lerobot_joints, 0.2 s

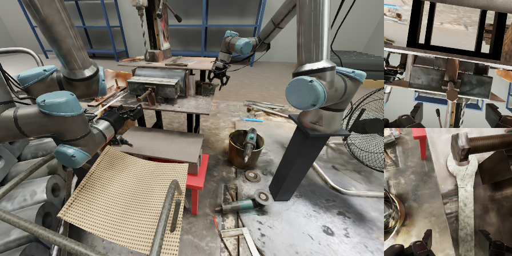R joints 113 -66 114 -141 -77 48, 431 -155 20, -3 23 -97, 43 88 20, 68. L joints -69 -64 138 -74 -57 172, 38 258 78, 98 -21 0, 20 97 -14, 87. Camera -557 5 368, 83 -1 -56, -1 -100 0
{"right_j1.pos": 112.6, "right_j2.pos": -66.4, "right_j3.pos": 114.2, "right_j4.pos": -141.0, "right_j5.pos": -76.7, "right_j6.pos": 48.4, "right_grip.pos": 77, "left_j1.pos": -68.6, "left_j2.pos": -64.1, "left_j3.pos": 138.4, "left_j4.pos": -74.3, "left_j5.pos": -56.6, "left_j6.pos": 172.0, "left_grip.pos": 99}

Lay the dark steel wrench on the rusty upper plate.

{"right_j1.pos": 112.9, "right_j2.pos": -65.7, "right_j3.pos": 114.0, "right_j4.pos": -141.5, "right_j5.pos": -76.7, "right_j6.pos": 48.7, "right_grip.pos": 77, "left_j1.pos": -68.6, "left_j2.pos": -64.1, "left_j3.pos": 138.4, "left_j4.pos": -74.3, "left_j5.pos": -56.6, "left_j6.pos": 172.0, "left_grip.pos": 100}
